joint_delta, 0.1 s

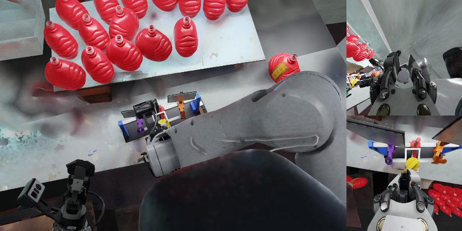R joints -141 98 132 -106 107 38 -23, 398 20 185, 49 5 -87, 10 -99 0, 10. L joints 110 -14 -61 -130 12 -48 62, 298 210 424, 69 -43 58, -63 4 78, 18. Camera 163 35 1042, 31 -8 -95, -26 -97 0

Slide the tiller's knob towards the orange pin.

R517469487450498486484490 L500500500500500500500501
